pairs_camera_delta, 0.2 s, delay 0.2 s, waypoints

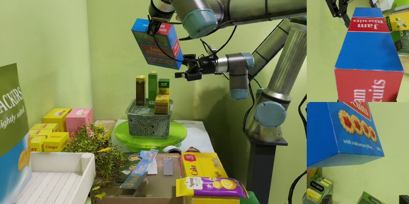R 83 -138 1097, -99 10 0, -7 -70 71, 85. L -4 -243 906, -22 23 95, -36 89 -30, 51. Camera 503, 1 -96 -28

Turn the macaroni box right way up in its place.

R: position x=+24 y=+38 z=+60 rotation rx=-24.4 ry=+16.8 rz=-13.2 grip=+1 | L: position x=-5 y=-15 z=+38 rotation rx=-16.4 ry=+20.7 rz=+17.2 grip=-1
